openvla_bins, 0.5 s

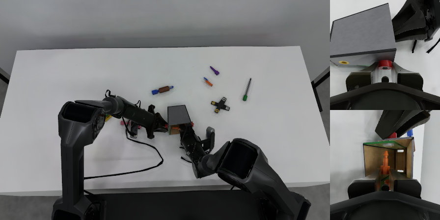R 72 77 955, -26 -50 82, -5 -84 -53, 14. L -3 71 963, 73 38 56, 1 83 -56, 20. Camera 954, -2 -38 -93

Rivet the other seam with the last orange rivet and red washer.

119 128 129 128 128 128 0 128 128 128 128 128 128 0
